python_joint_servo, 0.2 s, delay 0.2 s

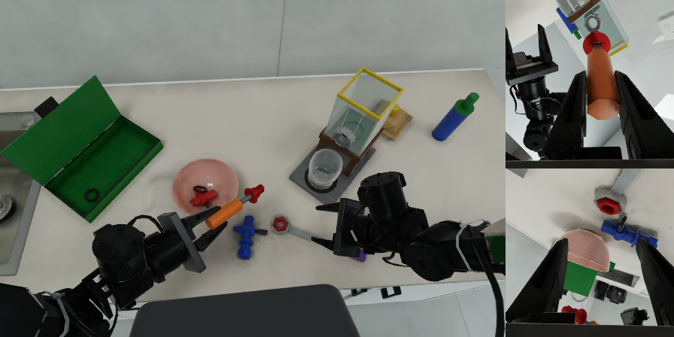R joints 24 94 -32 -18 13 126, 293 -156 94, 41 51 -76, -91 25 -33, 51. L joints -45 99 -23 -64 -6 -137, 290 42 191, 59 -75 -31, 75 37 54, 22. Camera 98 -2 722, 47 -4 -88, -9 -100 0
right.servo_j([0.424, 1.649, -0.559, -0.319, 0.232, 2.192])
right.gripper.move(0.051)
left.servo_j([-0.777, 1.721, -0.406, -1.115, -0.106, -2.383])
left.gripper.move(0.022)

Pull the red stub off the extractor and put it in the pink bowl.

right.servo_j([0.564, 1.727, -0.615, -0.569, 0.221, 2.054])
right.gripper.move(0.052)
left.servo_j([-0.702, 1.795, -0.764, -0.510, -0.289, -2.056])
left.gripper.move(0.000)
